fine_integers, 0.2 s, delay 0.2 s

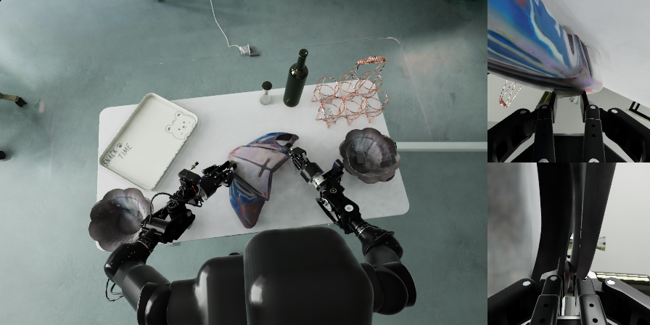R 479 -148 66, 86 47 -20, 19 6 98, 10. L 420 84 78, 65 -69 -33, 51 71 -49, 33. Camera 74 49 1166, 31 -1 -95, -8 -100 -1
47921,-14753,6554,10811,17297,14545,977,41979,8381,7803,2725,19984,-9004,3276

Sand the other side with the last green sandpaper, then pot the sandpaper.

47527,-14930,5664,10914,17549,14346,0,42390,9382,6914,1793,20067,-10275,0
